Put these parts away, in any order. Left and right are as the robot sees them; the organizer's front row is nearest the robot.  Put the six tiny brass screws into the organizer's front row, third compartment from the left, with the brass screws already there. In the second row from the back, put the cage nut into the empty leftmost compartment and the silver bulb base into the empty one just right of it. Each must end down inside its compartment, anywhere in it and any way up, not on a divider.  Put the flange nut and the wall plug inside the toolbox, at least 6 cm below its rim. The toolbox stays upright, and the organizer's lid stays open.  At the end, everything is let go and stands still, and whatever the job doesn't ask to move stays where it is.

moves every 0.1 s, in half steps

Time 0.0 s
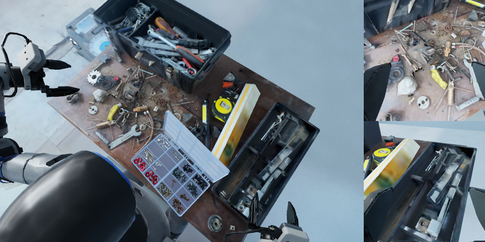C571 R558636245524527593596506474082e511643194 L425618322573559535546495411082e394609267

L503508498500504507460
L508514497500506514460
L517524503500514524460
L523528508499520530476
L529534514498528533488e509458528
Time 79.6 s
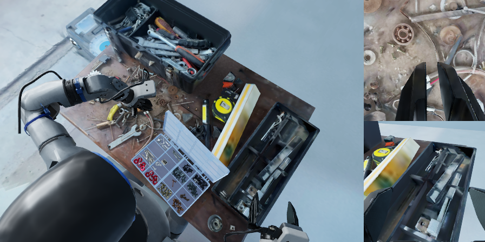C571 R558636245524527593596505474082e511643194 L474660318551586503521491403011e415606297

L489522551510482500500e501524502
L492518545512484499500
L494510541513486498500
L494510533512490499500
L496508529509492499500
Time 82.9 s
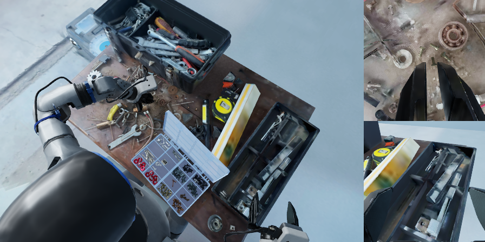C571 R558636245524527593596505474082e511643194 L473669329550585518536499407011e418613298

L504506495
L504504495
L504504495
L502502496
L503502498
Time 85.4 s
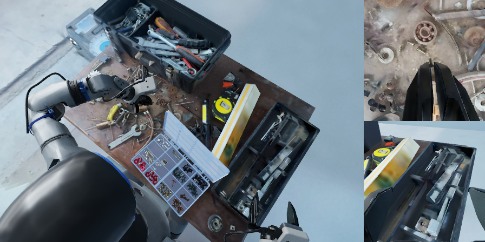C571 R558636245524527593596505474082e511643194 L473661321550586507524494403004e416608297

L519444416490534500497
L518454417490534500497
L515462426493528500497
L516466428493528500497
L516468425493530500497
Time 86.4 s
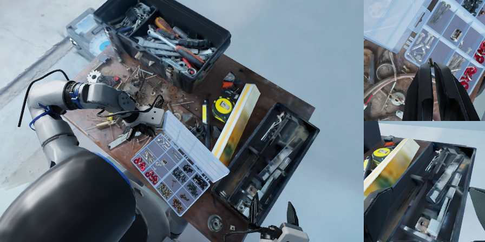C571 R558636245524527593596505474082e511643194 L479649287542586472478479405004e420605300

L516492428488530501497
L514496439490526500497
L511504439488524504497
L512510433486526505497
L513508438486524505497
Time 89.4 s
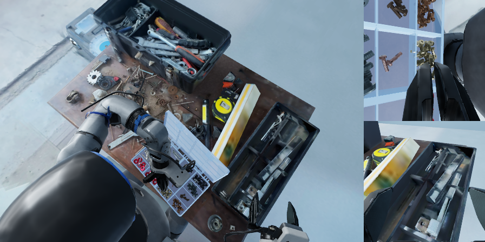C571 R558636245524527593596505474082e511643194 L486663247503576435441449438004e454623301

hold
hold
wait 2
L500500500500500500514
L500500500500500500508
hold
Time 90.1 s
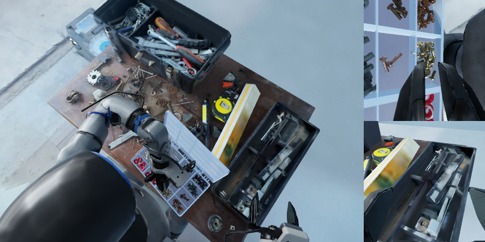C571 R558636245524527593596505474082e511643194 L486663247503576435441449438013e454623301

hold
hold
hold
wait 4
L499482513502494496500
L497464527501490492500
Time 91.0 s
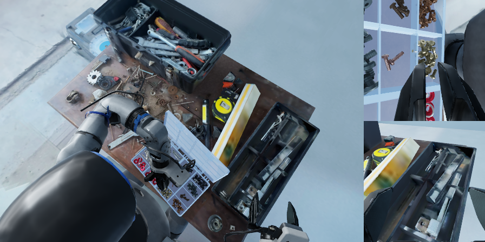C571 R558636245524527593596505474082e511643194 L486663248504576435441450437012e453622301

L492448547505482487500
L487444562510476483500
L486450571513474484500
L486456571512474486500
L491466560511478488500
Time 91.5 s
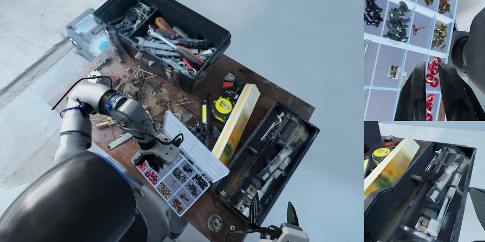C571 R558636245524527593596505474082e511643194 L484652263524580445451461422012e437612305

L490472566512476489500
L489476571512474489500
L492482572515476490500
L493488573515474490500
L493494578514472492500
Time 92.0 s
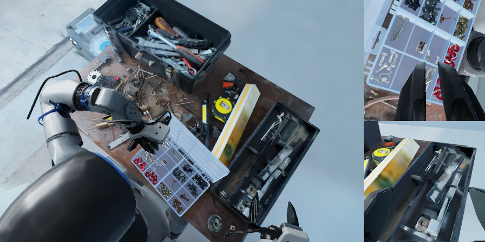C571 R558636245524527593596505474082e511643194 L480648277538582457464470412012e424606302

L493496578513472494500
L494502579513474494500
L492508586514470495500
L492512586514470495500
L492514586514472495500
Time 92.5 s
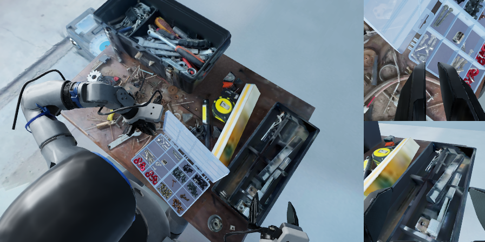C571 R558636245524527593596505474082e511643194 L479650292548583471482477404012e417604298

L489520588512472496500
L484524592513470498500
L483526595515470497500
L481526596516470499500
L481524596518470497500
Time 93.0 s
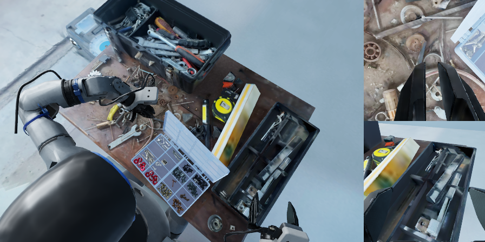C571 R558636245524527593596505474082e511643194 L477655309554583488501485401012e415605296

L481526596517472496500
L484528589517474496500
L486526581515478497500
L485520566513480498500
L486520554512484499500
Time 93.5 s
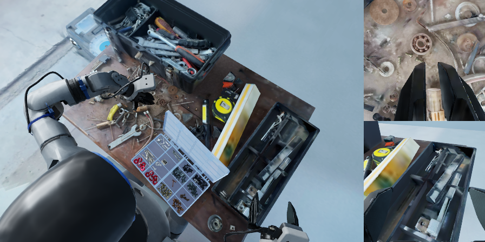C571 R558636245524527593596505474082e511643194 L475661324558582503516492402012e416608297

L491520543510486498500
L494518533509488499500
L493514529509490499500
L494512526507492500500e500518497
L493510522507492500500e500518497
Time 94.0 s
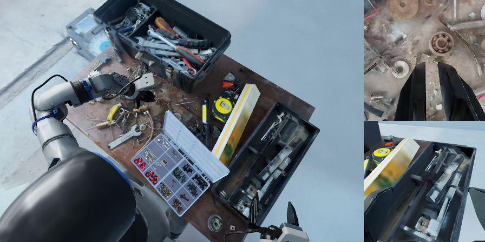C571 R558636245524527593596505474082e511643194 L475665328559580509522494403012e417611298

L494504523507492500500
L496498525509494499500
L494502523507494500500
L493504522507494500500
L494500516506496501500
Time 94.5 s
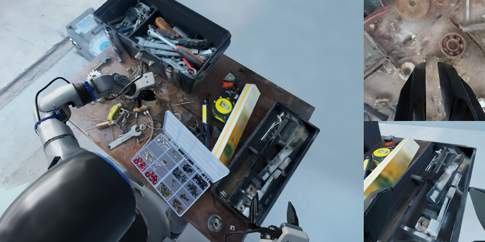C571 R558636245524527593596505474082e511643194 L475667331559580512526496404012e417614298

L495498513
L494496512
L494496512
L492496510
L492496510
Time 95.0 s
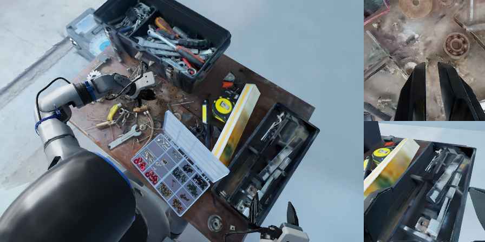C571 R558636245524527593596505474082e511643194 L475667332559580514527497404012e418614298

L496494508
L495496506
L495500503
hold
hold
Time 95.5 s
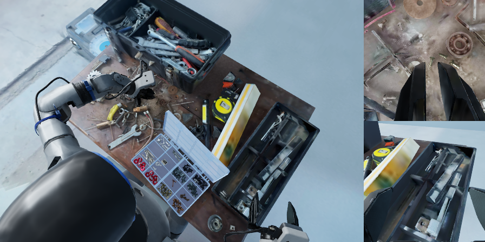C571 R558636245524527593596505474082e511643194 L474667333559580515527498404012e418614298

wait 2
L503502500
L507506500
L506506498
L506508498
L503512498
L503512498
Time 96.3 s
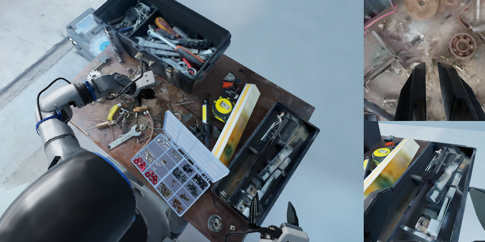C571 R558636245524527593596505474082e511643194 L475668333559580515528498404012e418615298

L502512496
L502512496
L501510494
L503508493
L501506494
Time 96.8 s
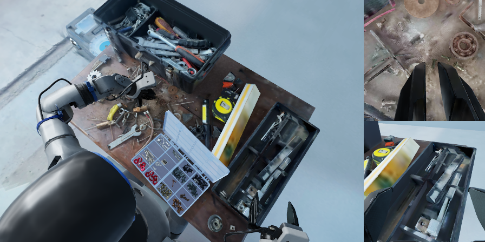C571 R558636245524527593596505474082e511643194 L475669333559579515527498404012e418616298

L501506494
L501506494
L501506494
L501504494
L499504496
L500504497
L500504497
L500504497
hold
L499502498498500501488
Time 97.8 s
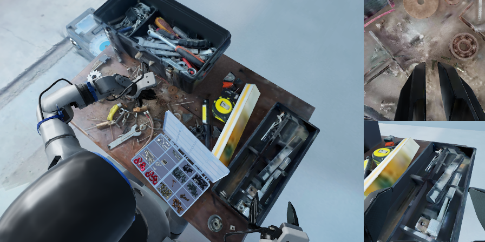C571 R558636245524527593596505474082e511643194 L475669333559579516527499404008e418616298

L499502498498500501488
L498504497
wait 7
L497496500
L497492500
L498482497500502500499
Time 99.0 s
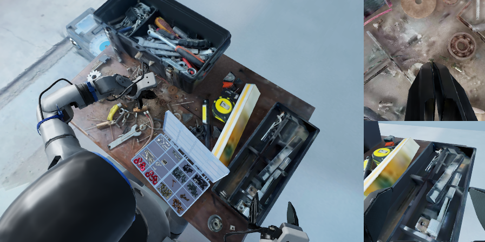C571 R558636245524527593596505474082e511643194 L475669333558580515527498404002e418615298

L498474494499504498499
L502460482497508500499
L511446473497514495499
L519430443495522496499
L523424421492530499499
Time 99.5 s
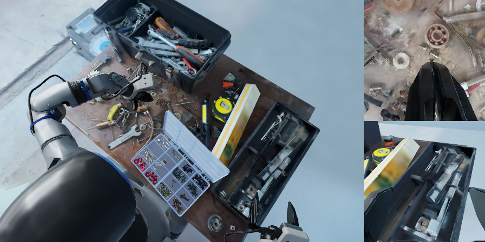C571 R558636245524527593596505474082e511643194 L473662325556583505519494402002e416610297

L525432410490532500499
L524446412490530500499
L522454416490528500499
L518466446496518498499
L517470447496520498499
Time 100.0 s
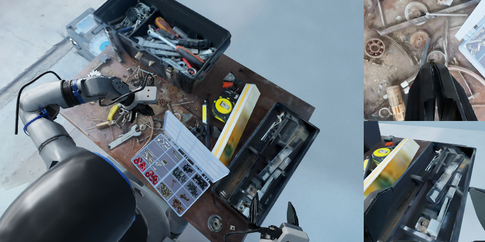C571 R558636245524527593596505474082e511643194 L476655308552585488500486401002e415605296

L517470440494522499499
L521464425493528497499
L522468416492530499499
L521474415492532499499
L518478421493530497499
